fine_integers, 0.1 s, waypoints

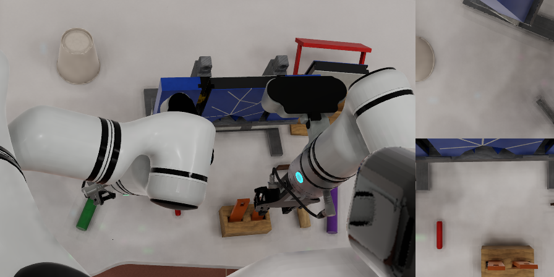R 205 -53 112, 1 1 -100, 4 -100 -1, 30. L 279 221 63, 32 30 -90, -81 -40 -42, 60. Camera -2 201 860, 38 -20 -90, -8 -98 18
20535,-5271,11199,-31308,-632,-209,2968,27926,22093,6292,-23089,13925,-1656,6045

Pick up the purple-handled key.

20507,-8044,10619,-31340,-601,-343,3104,28554,21884,6366,-22240,14417,-1509,6198
